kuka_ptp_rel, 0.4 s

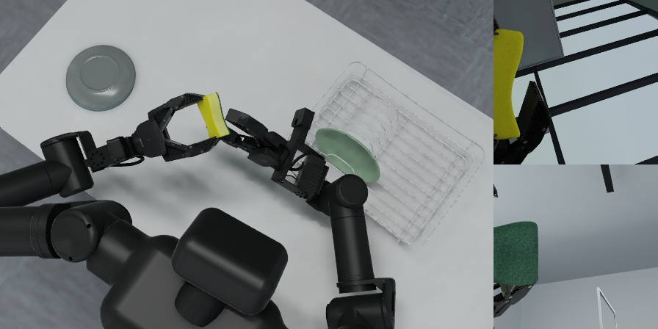R joints -31 -10 43 -79 -127 61 18, 321 201 330, -13 86 49, -17 47 -87, 84. L joints 64 56 21 -132 23 -41 -1, 319 204 337, 75 -62 24, -55 -78 -30, 78. Camera 26 -74 1433, 22 15 -96, 56 -83 0

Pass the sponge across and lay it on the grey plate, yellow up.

R: PTP_REL {A1 -0.83, A2 -2.77, A3 1.61, A4 0.13, A5 0.19, A6 0.12, A7 3.72}
R: GRIP(84.0)
L: PTP_REL {A1 5.56, A2 -1.97, A3 5.25, A4 -2.60, A5 2.88, A6 2.99, A7 -0.81}
L: GRIP(67.7)
